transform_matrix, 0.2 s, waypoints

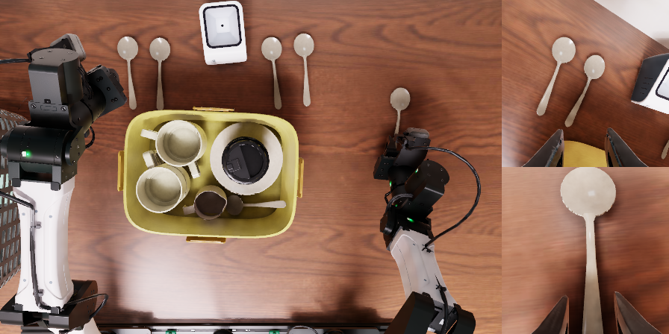R 449 -384 14, 71 -6 -71, -9 -100 0, 28. L 554 186 222, 46 -9 -88, 38 -88 29, 26. Camera 458 -52 1018, -7 -1 -100, 1 -100 1
right matrix: 0.703 -0.091 0.706 0.449 -0.065 -0.996 -0.064 -0.384 0.708 -0.001 -0.706 0.014; gripper: 0.028
left matrix: 0.800 0.383 0.461 0.554 0.473 -0.876 -0.093 0.186 0.369 0.292 -0.882 0.222; gripper: 0.026

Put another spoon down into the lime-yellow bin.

right matrix: 0.706 -0.096 0.701 0.447 -0.068 -0.995 -0.068 -0.385 0.705 0.001 -0.710 0.012
left matrix: 0.878 0.306 0.367 0.564 0.320 -0.947 0.023 0.198 0.355 0.097 -0.930 0.153; gripper: 0.027
